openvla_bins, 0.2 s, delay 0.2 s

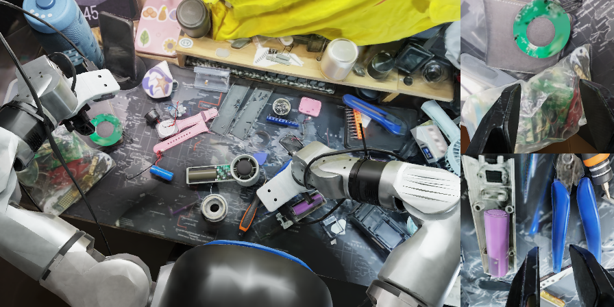R 133 65 713, -1 29 96, -56 -79 23, 23. L -284 -61 656, -9 25 96, 56 81 -16, 44. Camera 737, 0 -26 -96

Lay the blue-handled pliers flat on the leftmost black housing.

128 128 128 128 128 128 72 128 128 128 128 128 128 137
